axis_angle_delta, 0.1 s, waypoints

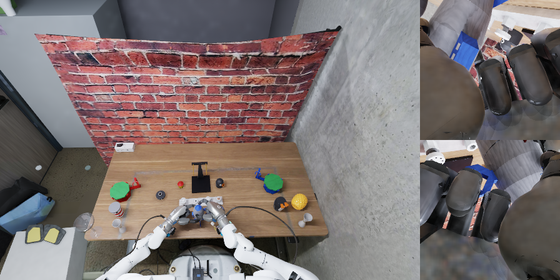R 413 21 164, 12 63 -77, -98 21 2, 51, tips -70 -134 230, -68 -201 231, -30 -140 134, -6 -137 140, 10 -146 127. L 416 35 92, -4 -86 -50, 100 -3 -2, 57, tips -66 138 220, -67 209 220, -28 153 120, -7 157 116, 12 162 110. Camera -71 -41 1339, 65 0 -76, -2 -100 -1

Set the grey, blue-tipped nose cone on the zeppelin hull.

right position: -0.2 0.0 0.0; rotation: -0.01 0.09 -1.00 4.8; gripper: 0.4; thumb: 0.0 0.0 0.0; middle: 0.0 0.0 0.0
left position: -0.2 0.0 0.0; rotation: -0.19 0.89 -0.41 0.4; gripper: 1.4; middle: 0.0 0.0 0.0
